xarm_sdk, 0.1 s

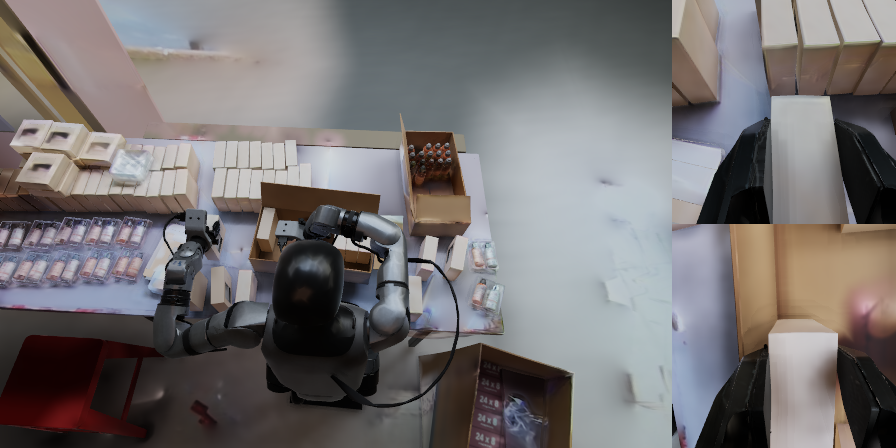R 238 80 92, -12 37 -92, 99 -6 -15, 34. L 299 330 121, 87 2 -50, 2 -100 0, 33. Camera -167 -37 1058, 46 2 -89, 7 -100 1
right.set_servo_cartesian([237.7, 79.7, 92.1, -170.8, -21.0, 83.0])
right.set_gripper_position(362)
left.set_servo_cartesian([298.9, 330.2, 121.5, -179.7, -59.9, 0.7])
left.set_gripper_position(355)

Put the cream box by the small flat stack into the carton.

right.set_servo_cartesian([234.5, 79.6, 103.7, -170.1, -20.9, 82.9])
right.set_gripper_position(516)
left.set_servo_cartesian([309.1, 295.4, 167.1, -180.2, -63.3, -0.3])
left.set_gripper_position(0)
